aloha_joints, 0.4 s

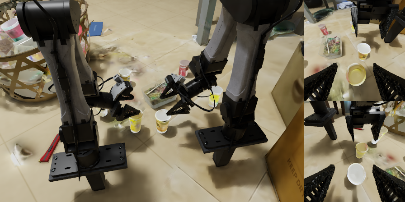R joints 6 100 25 -11 -61 -86, 186 -55 155, -4 86 -50, 100 5 1, 88. L joints -1 106 22 13 60 70, 220 64 145, 13 -88 -47, -99 -14 -2, 84. Camera -331 102 679, 71 -14 -69, -20 -98 0
[-0.025, 1.844, 0.376, 0.226, 1.045, 1.220, 0.89, 0.100, 1.749, 0.440, -0.184, -1.056, -1.492, 0.94]

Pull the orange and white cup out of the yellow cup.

done
